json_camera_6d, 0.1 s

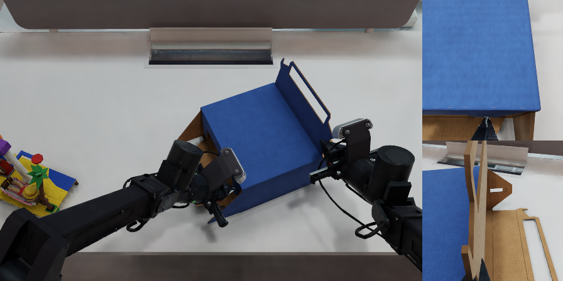R 240 9 831, -39 -51 77, 92 -29 27, 2. L 41 108 860, 68 11 73, 40 78 -49, 0. Camera 867, -1 -53 -85
{"right": {"position": [0.240, 0.009, 0.831], "rotation": [-0.085, -0.810, -0.580, 0.918, -0.290, 0.272], "gripper": 0.002}, "left": {"position": [0.041, 0.108, 0.860], "rotation": [0.616, -0.620, -0.486, 0.398, 0.778, -0.486], "gripper": 0.000}}

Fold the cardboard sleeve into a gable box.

{"right": {"position": [0.238, 0.011, 0.831], "rotation": [-0.087, -0.816, -0.572, 0.911, -0.297, 0.285], "gripper": 0.000}, "left": {"position": [0.034, 0.109, 0.855], "rotation": [0.590, -0.625, -0.511, 0.406, 0.777, -0.482], "gripper": 0.000}}
